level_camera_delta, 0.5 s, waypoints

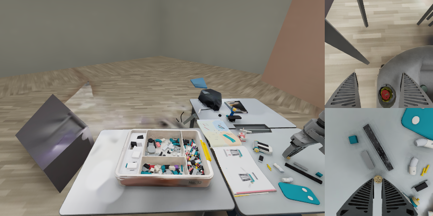R 660 557 469, 1 98 21, -98 5 -20, 22. L -238 797 166, 1 94 35, 100 0 -2, 119. Base. Camera 590, 0 50 86, 100 0 0

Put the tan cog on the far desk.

R500512499500500500498 L500501500500500500500 B500500500
